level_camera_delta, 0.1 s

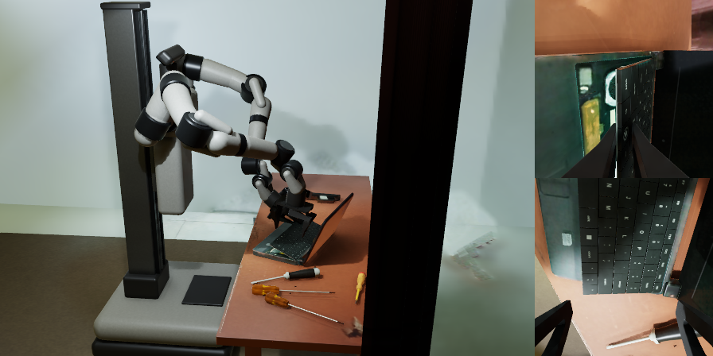R 70 723 1525, -15 99 7, 91 16 -37, 84. L 104 777 1693, 74 65 -18, 59 -75 -30, 12. Camera 823, 0 34 94, 100 0 0

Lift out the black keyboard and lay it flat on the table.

R500492465500475496499 L509476496500500501488
